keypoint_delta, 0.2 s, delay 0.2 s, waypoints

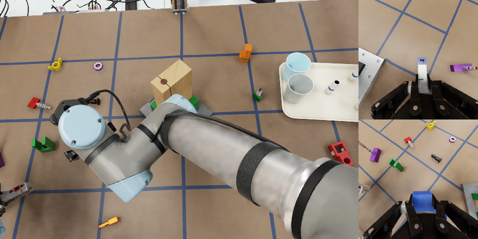R -275 710 248, -29 93 22, 76 9 65, 53. L -516 730 99, -26 96 -7, -46 -6 88, 25. Camera 809, -4 91 41, 100 4 0

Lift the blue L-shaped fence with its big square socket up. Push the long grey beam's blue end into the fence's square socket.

R604454460443398607382414545 L557444590588511506582504567
